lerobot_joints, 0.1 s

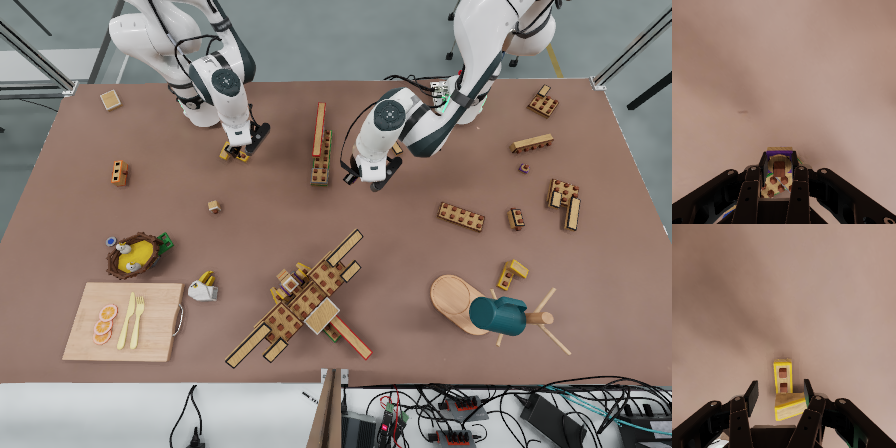R joints 3 -12 44 -164 7 141 -22, 215 -336 81, -12 -22 -97, 88 -47 0, 60. L joints -19 20 -29 -122 -3 141 -97, 365 72 129, -13 -18 -97, 79 -62 1, 31. Camera 827 28 939, -34 -2 -94, 0 100 -2
{"right_j1.pos": 3.5, "right_j2.pos": -12.3, "right_j3.pos": 44.1, "right_j4.pos": -163.7, "right_j5.pos": 7.0, "right_j6.pos": 140.9, "right_j7.pos": -21.8, "right_grip.pos": 67, "left_j1.pos": -19.4, "left_j2.pos": 19.8, "left_j3.pos": -29.4, "left_j4.pos": -122.3, "left_j5.pos": -2.9, "left_j6.pos": 141.5, "left_j7.pos": -96.6, "left_grip.pos": 34}

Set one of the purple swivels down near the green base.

{"right_j1.pos": 3.5, "right_j2.pos": -12.3, "right_j3.pos": 44.1, "right_j4.pos": -163.7, "right_j5.pos": 7.0, "right_j6.pos": 140.9, "right_j7.pos": -21.8, "right_grip.pos": 66, "left_j1.pos": -23.8, "left_j2.pos": 28.2, "left_j3.pos": -27.4, "left_j4.pos": -113.4, "left_j5.pos": -0.3, "left_j6.pos": 141.6, "left_j7.pos": -102.0, "left_grip.pos": 0}
